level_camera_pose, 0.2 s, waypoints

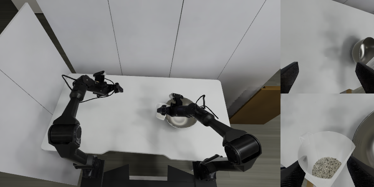R 111 864 422, -57 74 37, 82 56 15, 67. L -169 791 510, 49 82 29, 87 -48 -12, 100. Camera 1044, -2 85 53, 100 3 0
R528716356443574537582556515067 L458698377549582529587452488100

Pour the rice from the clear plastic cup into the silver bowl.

R532716353435569532573568501061
